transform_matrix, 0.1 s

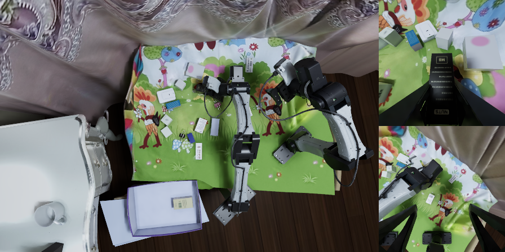R 276 -239 327, 50 -1 -86, -1 -100 0, 98. L 472 -86 45, 60 44 -66, 54 -84 -7, 32. Camera 335 159 1288, 6 -6 -100, -70 -71 0
right matrix: 0.864 -0.014 0.503 0.276 -0.012 -1.000 -0.009 -0.239 0.503 0.002 -0.864 0.327; gripper: 0.098
left matrix: 0.590 0.535 0.604 0.472 0.313 -0.842 0.440 -0.086 0.744 -0.071 -0.664 0.045; gripper: 0.032

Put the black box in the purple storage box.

right matrix: 0.864 -0.014 0.503 0.276 -0.011 -1.000 -0.009 -0.239 0.503 0.002 -0.864 0.327
left matrix: 0.550 0.545 0.633 0.479 0.345 -0.838 0.422 -0.090 0.760 -0.014 -0.649 0.079; gripper: 0.026
